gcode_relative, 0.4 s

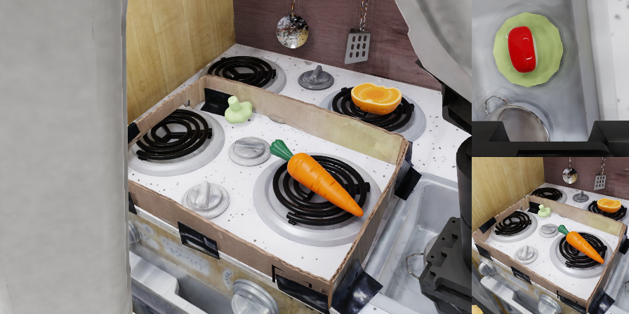R 258 -191 -30, 14 -27 -95, -97 14 -18, 30. Camera -20 -160 340, 61 45 -65, 55 -83 -7

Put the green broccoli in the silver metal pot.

G91 G1 X9.8 Y15.3 Z73.5 A-1.2 B-1.6 C1.3 S30.2
